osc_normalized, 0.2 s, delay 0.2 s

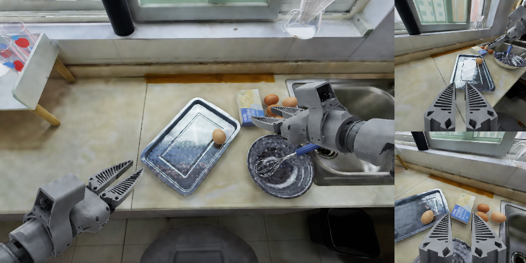R 615 -205 86, 63 30 -72, 43 -90 0, 64. L 459 164 87, 69 -45 -57, -55 -84 0, 29. Base. Camera 322 4 560, 46 -1 -89, -2 -100 0

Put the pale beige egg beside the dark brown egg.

[-0.156, 0.243, -0.011, 0.012, -0.012, 0.059, 0.03, 0.000, 0.000, 0.000, 0.000, 0.000, 0.000, 0.49, 0.000, 0.000, 0.000]
